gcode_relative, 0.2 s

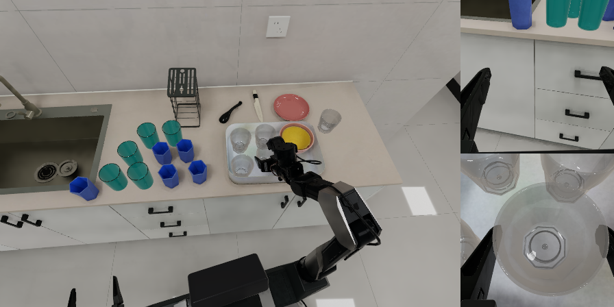R 409 -292 78, 81 4 -58, 5 -100 0, 84. L 126 341 86, 100 1 -2, 1 -100 1, 106. Camera -3 -3 869, 49 -16 -85, -28 -96 2

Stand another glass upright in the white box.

T1 G91 G1 X-0.1 Y-0.4 Z-0.1 A0.3 B-0.2 C-0.3 S95.2
